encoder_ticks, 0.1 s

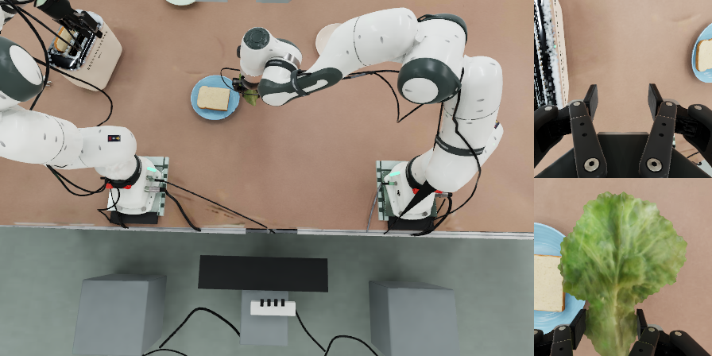R joints 47 33 18 -102 -17 139 77, 302 89 110, 6 9 -99, -4 -99 -9, 57. L joints 8 -12 14 -135 -16 116 42, 430 622 269, -1 -31 -95, -23 -92 30, 56. Camera -255 26 1172, 21 0 -98, 1 -100 0
2588,2421,2254,883,1857,3631,2920,57,2137,1910,2204,509,1868,3369,2521,56

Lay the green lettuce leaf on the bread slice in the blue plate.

2633,2541,2252,1061,1850,3560,2908,57,2159,1949,2208,565,1954,3372,2508,56
